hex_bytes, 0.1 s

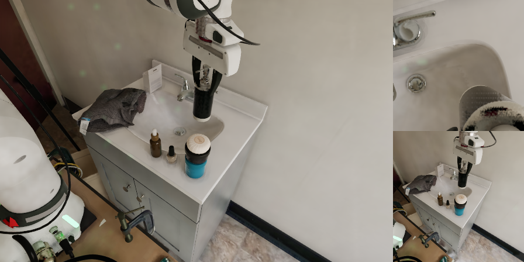R 51 354 581, 0 100 2, 63 2 -78, 66. Camera 548, 5 69 72, 100 -7 0

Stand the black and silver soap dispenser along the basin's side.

87E88982F8037F9857B08
